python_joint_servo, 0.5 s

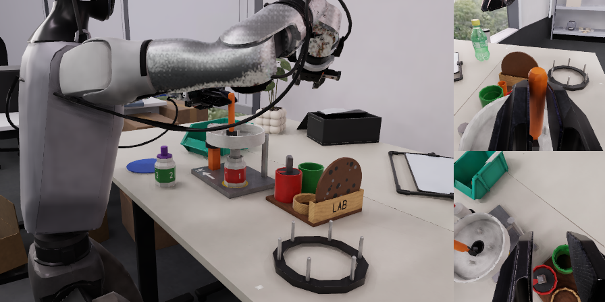R joints -92 -61 48 25 68 59 43, 395 -98 239, 46 67 -58, 75 -64 -15, 26. L joints -40 58 -26 -14 -62 16 -37, 298 21 197, 29 -95 -13, -96 -29 1, 12. Camera -116 -660 327, 49 82 -29, 86 -51 0
right.servo_j([-1.600, -1.067, 0.842, 0.439, 1.187, 1.027, 0.751])
right.gripper.move(0.026)
left.servo_j([-0.704, 1.011, -0.447, -0.239, -1.083, 0.284, -0.643])
left.gripper.move(0.012)

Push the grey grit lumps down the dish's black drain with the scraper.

right.gripper.move(0.027)
left.servo_j([-0.833, 1.085, -0.376, -0.300, -1.240, 0.450, -0.585])
left.gripper.move(0.000)
